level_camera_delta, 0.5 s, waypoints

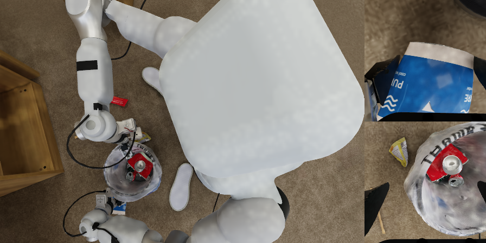R -222 842 57, 8 99 -13, 27 -15 -95, 98. L -348 1103 -199, 1 99 17, 100 0 -4, 84. Camera 1180, 0 98 18, 100 0 0

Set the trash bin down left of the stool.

R466543499504508505474 L500500500500500500483
